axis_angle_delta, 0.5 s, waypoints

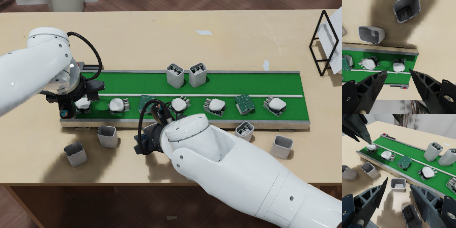R 507 74 75, 60 34 -73, 50 -87 0, 52. L 575 259 97, 34 4 -94, -10 99 0, 52. Camera 3 -3 869, 57 4 -82, 4 -100 -2

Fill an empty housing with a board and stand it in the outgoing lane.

right position: 0.0 0.2 0.1; rotation: 0.86 -0.51 -0.08 0.2; gripper: 5.2
left position: 0.0 0.0 0.0; rotation: 0.02 -0.98 -0.19 0.1; gripper: 5.2
